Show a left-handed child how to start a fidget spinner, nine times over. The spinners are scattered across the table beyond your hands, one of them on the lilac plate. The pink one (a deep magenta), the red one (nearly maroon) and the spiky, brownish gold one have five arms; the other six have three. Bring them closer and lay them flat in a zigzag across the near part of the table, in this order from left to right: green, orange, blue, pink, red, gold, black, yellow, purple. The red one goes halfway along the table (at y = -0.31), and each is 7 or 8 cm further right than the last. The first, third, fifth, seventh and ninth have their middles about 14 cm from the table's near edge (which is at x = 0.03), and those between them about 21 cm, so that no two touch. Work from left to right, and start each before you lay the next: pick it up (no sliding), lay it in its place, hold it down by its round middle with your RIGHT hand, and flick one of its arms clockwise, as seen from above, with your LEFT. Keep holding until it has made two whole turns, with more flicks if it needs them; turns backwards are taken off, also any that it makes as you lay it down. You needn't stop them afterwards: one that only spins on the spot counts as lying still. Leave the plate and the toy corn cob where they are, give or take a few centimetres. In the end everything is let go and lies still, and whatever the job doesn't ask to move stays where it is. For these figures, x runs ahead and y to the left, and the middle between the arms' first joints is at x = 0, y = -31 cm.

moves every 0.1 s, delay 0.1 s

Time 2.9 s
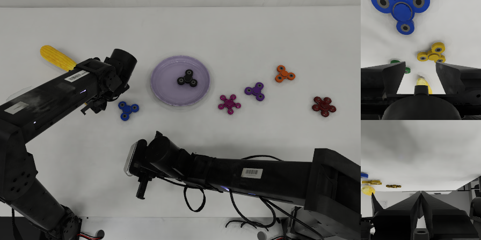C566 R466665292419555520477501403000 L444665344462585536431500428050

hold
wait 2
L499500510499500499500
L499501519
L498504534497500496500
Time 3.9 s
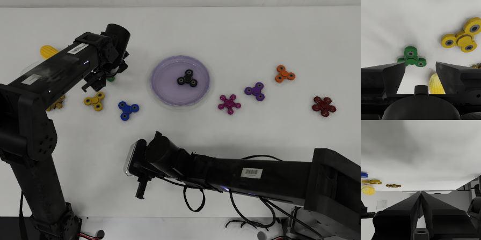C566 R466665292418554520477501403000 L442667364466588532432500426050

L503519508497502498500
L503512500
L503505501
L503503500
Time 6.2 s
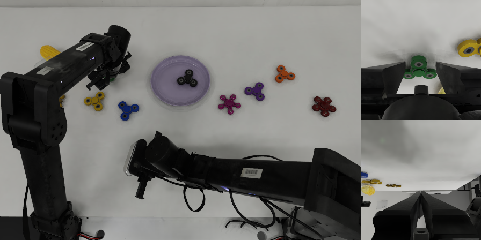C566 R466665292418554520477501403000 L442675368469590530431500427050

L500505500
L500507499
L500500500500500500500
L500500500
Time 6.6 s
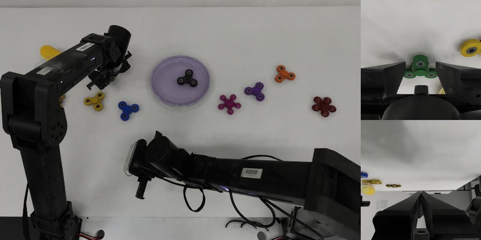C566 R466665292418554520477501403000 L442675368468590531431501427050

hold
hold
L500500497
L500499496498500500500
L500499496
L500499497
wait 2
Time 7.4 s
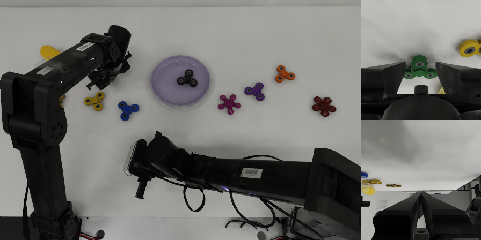C566 R466665292418554520477501403000 L442675368468590530431500427050

L500499498499500500461
L500498499499500500461
L500486499500500500475
L500474500500500500485
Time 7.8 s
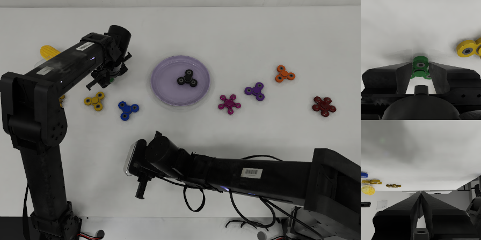C566 R466665292418554520477501403000 L442675367469591528431499428027

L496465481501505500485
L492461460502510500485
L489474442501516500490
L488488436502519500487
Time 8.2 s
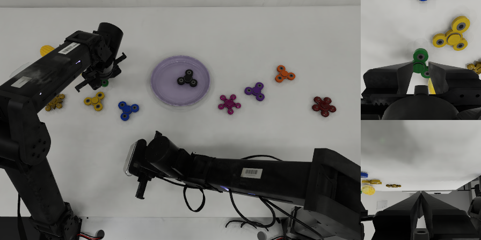C566 R466665292418554520477501403000 L440663356471591530426499433019

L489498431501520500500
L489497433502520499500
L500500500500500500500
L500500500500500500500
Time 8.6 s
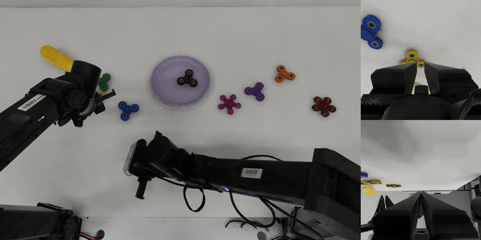C566 R466665292418554520477501403000 L436662332479591535413499450012

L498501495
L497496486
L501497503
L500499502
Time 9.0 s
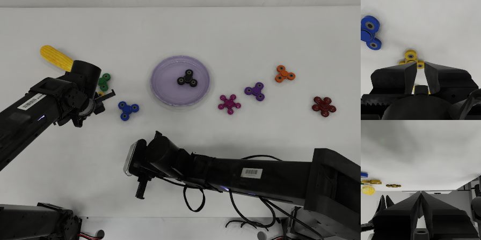C566 R466665292418554520477501403000 L436662330479592534413498450012

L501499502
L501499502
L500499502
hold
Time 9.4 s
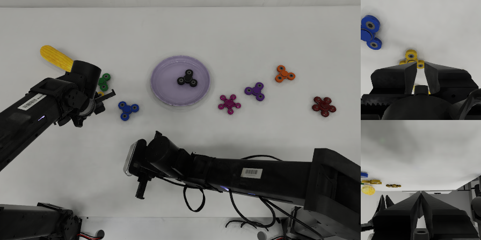C566 R466665292418554520477501403000 L436662331479591535413499450012

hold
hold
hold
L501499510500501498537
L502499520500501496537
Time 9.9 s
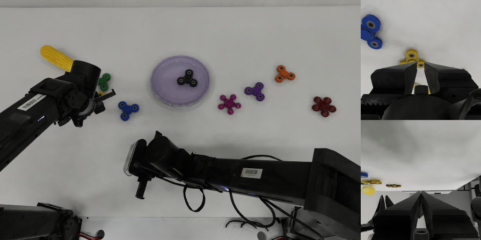C566 R466665292418554520477501403000 L436662331479591535413499450018

L504498539499502496524
L506498553497504497505
L506507557495504498500
L505516554494504498500
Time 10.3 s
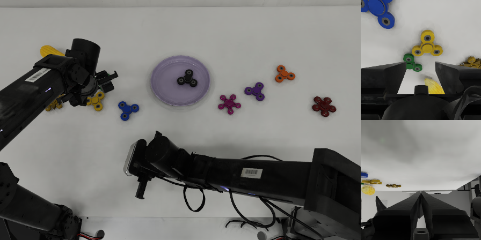C566 R466665292418554520477501403000 L438662348485593534412503453048

L503526532495503499500
L501530513497502500500
L500523504
L500517503
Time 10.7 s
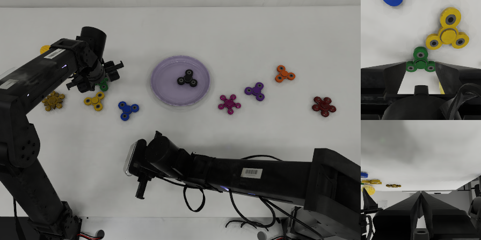C566 R466665292418554520477501403000 L439670359487595530410501456048

L500508502
L500505501
L500503500
L500503500
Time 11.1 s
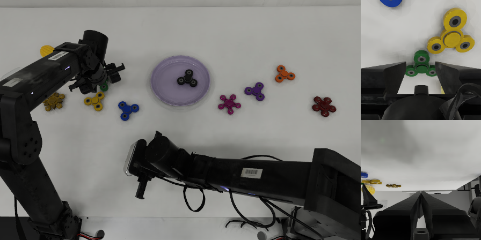C566 R466665292418554520477501403000 L439673359487594530410502456048

L500503500
L500503500
L500502500
hold
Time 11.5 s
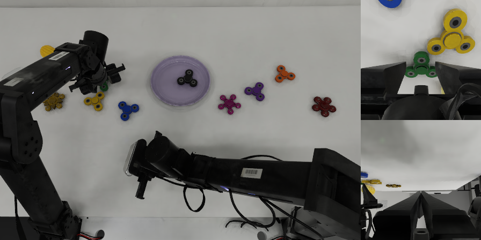C566 R466665292418554520477501403000 L439673359487594530410501456048

hold
hold
L500500500500500500463
L500500500500500500463
L500500500500500500476
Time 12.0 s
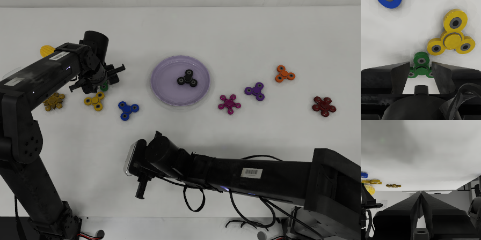C566 R466665292418554520477501403000 L439674359487595530410501456031

L500500500500500500486
L499500500500500500486
L500500500501500500486
hold
hold
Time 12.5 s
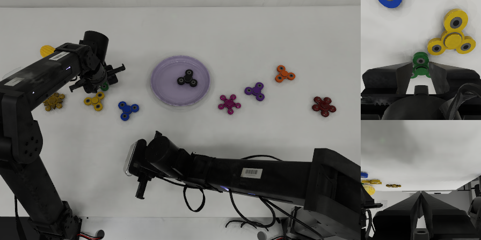C566 R466665292418554520477501403000 L439674359487594530410502456026

hold
hold
L499500499499500501514
L500500499499500501514
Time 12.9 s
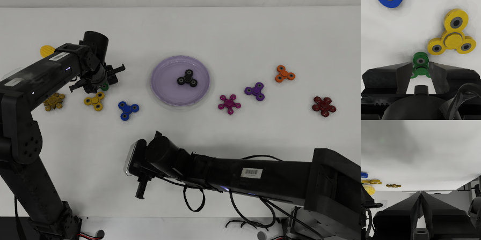C566 R466665292418554520477501403000 L439674360487594530410502456027

L500502498498499501510
L500504498498499500500
L500503498
L501502499
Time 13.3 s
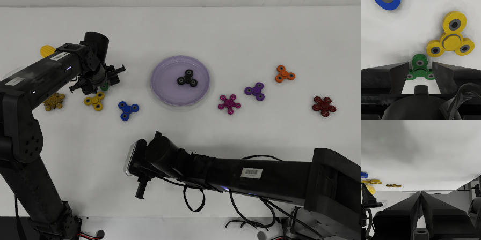C566 R466665292418554520477501403000 L438674359486595529410500456038

hold
hold
hold
hold
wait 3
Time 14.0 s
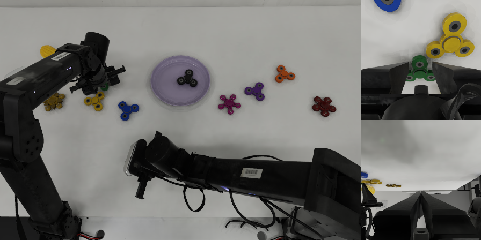C566 R466665292418554520477501403000 L439675359486595528411500455038

hold
L500499500500500500472
L500499500500500500472
L500500500500500500485
L500500500500500500485
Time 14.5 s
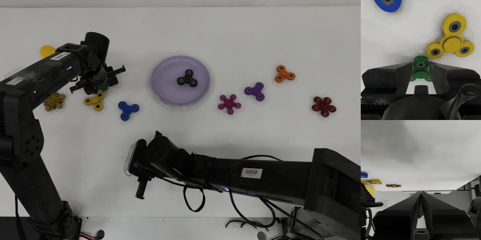C566 R466665292418554520477501403000 L439675359486595528411500455027

L500500500500500500485
L500489500
L500478500
L497468484500501500490
L495462467501503500490
L492474446500506500490
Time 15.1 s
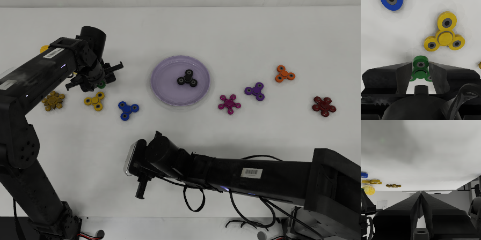C566 R466665292418554520477501403000 L438664353487595528410501456027

L490490435499507500490
L490499432499508500490
L491499435501508500490
L490498435502509500490
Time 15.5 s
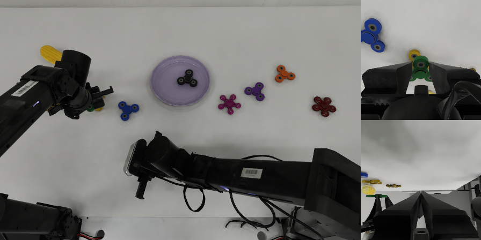C566 R466665292418554520477501403000 L435662330489596528407500463027

L490499434502509500490
L490500432501508501490
L490501432500508501490
L491512439499507500490
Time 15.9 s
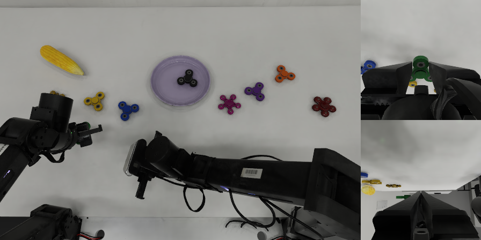C566 R466665292418554520477501403000 L432661304492595531404501472027

L492522445499507500490
L495527467499505500490
L498526487
L501519500
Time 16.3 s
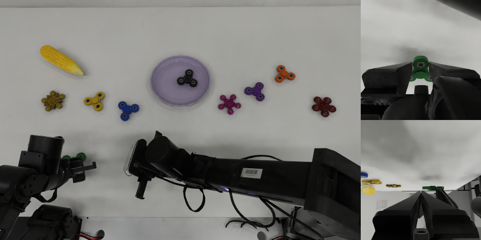C566 R466665292418554520477501403000 L429670286494595529402501478027

L501512504503501500490
L501505504503500500490
L500501503
L499499503
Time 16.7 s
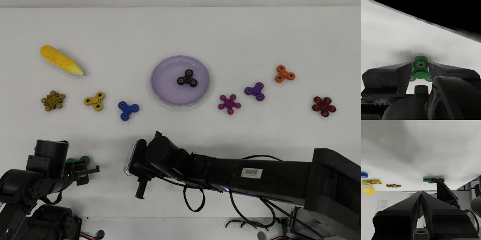C566 R466665292418554520477501403000 L429674286495595529402501479027

L499499503
L499499503
L499499502
hold
hold
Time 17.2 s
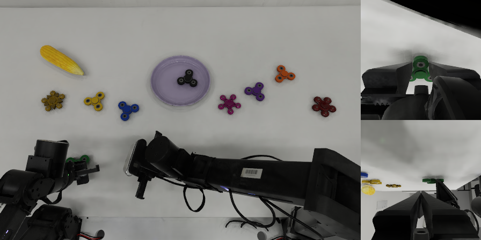C566 R466665292418554520477501403000 L429674287495595531402501479027

hold
R500500501 L500500501501500500516
R500501501 L500500500500500500516
R487501500 L500490500499499500512
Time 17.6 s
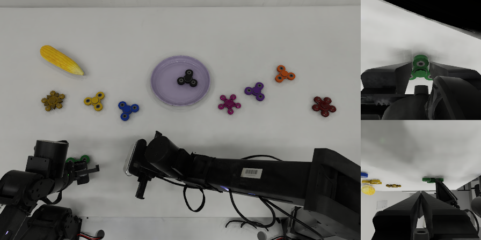C566 R466665292419554520477501403000 L429674287494595531402501479034

R474501500 L499480500
R454502501 L493478500490487497500
R442505502 L487483499481475494500
R452508501 L486492497476468489500
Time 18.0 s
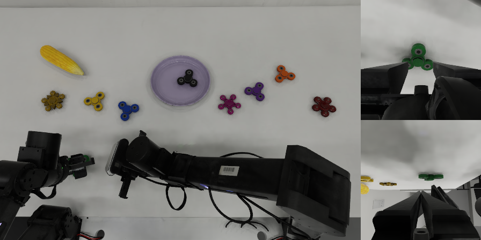C566 R452665293418553519478501402000 L427667288493597524405501468041

R468510500 L486498495475465486500
R486508501 L489501495477466483500
R496505502 L491500496480468482500
R501502501 L495499496486476485500
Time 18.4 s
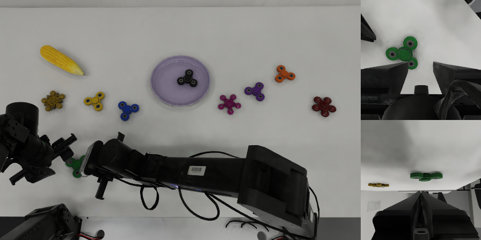C566 R441667292418554519478501402000 L421666288506600494428500430041

R501502501 L498498496490483489500
R501502501 L501498497495492493500
R501502501 L503498497497497496500
R501502501 L504499497
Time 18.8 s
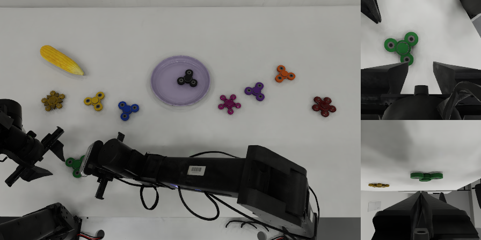C566 R441667292418554519478501403000 L419666288519597487443500418041

L503499497
L503499497
L503499497
L502499498
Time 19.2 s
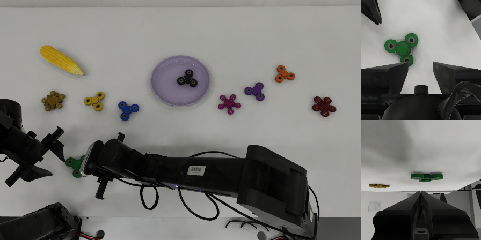C566 R441668292418554519477501403000 L419666288520597486443500418041

hold
hold
hold
hold
